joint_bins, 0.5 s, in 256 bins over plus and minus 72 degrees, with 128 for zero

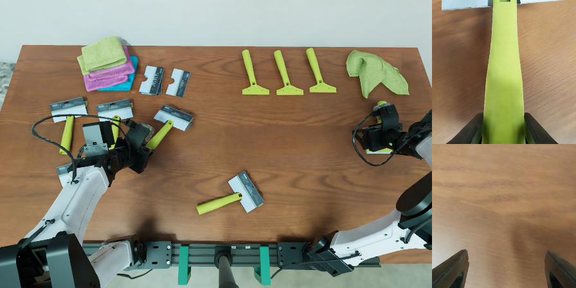R joints -41 111 68 -25 -32 -51, 374 -454 70, 58 20 -79, 30 -95 -2, 58. L joints 9 79 36 -20 26 34, 300 235 86, 48 -34 -81, -51 -86 7, 27. Camera 64 34 794, 34 -1 -94, 0 -100 1

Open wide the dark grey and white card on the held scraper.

159 115 113 121 128 126 143 122 169 172 82 143 195 0
